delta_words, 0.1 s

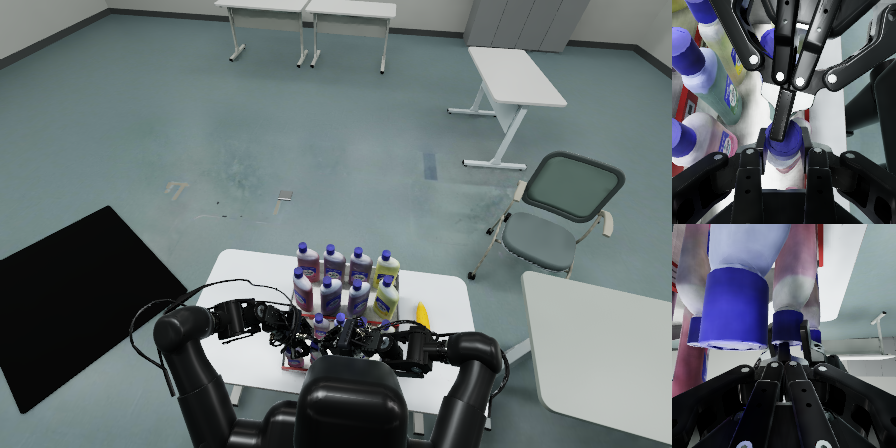R -35 1014 358, -78 56 28, -34 0 -94, 0. L -47 1037 357, 63 78 -4, -7 0 -100, 30. Camera 1223, 2 76 65, 100 -3 0

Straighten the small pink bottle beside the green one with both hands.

R right 2 down 3 ccw 5 tipright 1 L right 2 up 4 near 1 ccw 8 tipright 1 close 20
